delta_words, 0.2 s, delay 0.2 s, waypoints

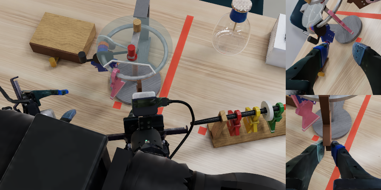R -5 685 314, -10 51 85, 99 1 11, 8. L -146 635 307, 73 34 60, 30 63 -72, 36. Camera 800, 0 89 45, 100 0 0

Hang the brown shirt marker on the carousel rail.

R right 2 up 1 away 2 tipaway 0 close 8 L left 17 down 10 away 4 tipnear 10 ccw 11 tipright 9 open 2
